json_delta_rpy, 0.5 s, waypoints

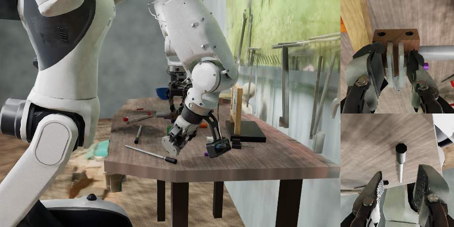R 309 -315 46, -33 35 -88, -73 -69 0, 40. L 363 50 74, -1 -1 -100, -99 17 1, 25. Camera 214 -1083 336, 10 97 -24, 99 -11 0

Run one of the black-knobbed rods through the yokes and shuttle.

{"right": {"position": {"x": -2.6, "y": -1.1, "z": -24.8}, "rotation": {"roll": 0.0, "pitch": 0.3, "yaw": 0.1}, "grip": 0.24}, "left": {"grip": 0.00}}
